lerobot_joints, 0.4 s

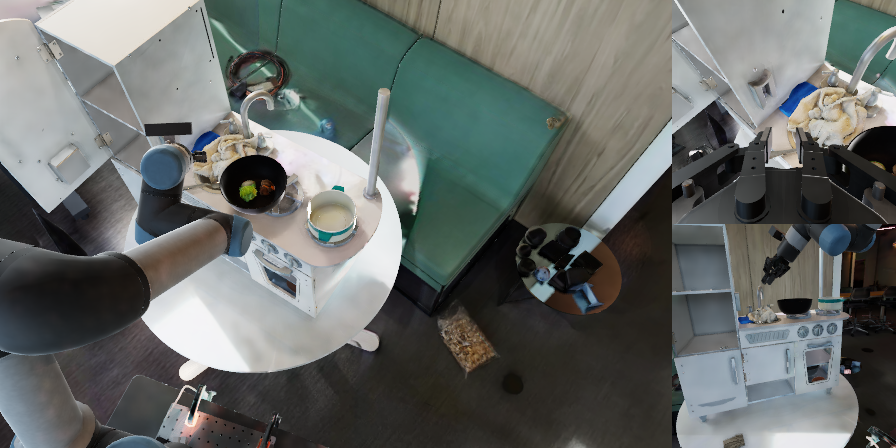R joints -175 -71 116 -175 -69 -14, 618 280 635, 57 42 -71, 50 -86 -11, 26. Camera 52 -321 1535, 49 18 -85, 35 -94 0
{"j1.pos": -174.9, "j2.pos": -70.9, "j3.pos": 116.0, "j4.pos": -175.3, "j5.pos": -68.5, "j6.pos": -14.3, "grip.pos": 30}

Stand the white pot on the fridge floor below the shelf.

{"j1.pos": -200.4, "j2.pos": -61.5, "j3.pos": 114.5, "j4.pos": -180.5, "j5.pos": -50.3, "j6.pos": -33.8, "grip.pos": 30}
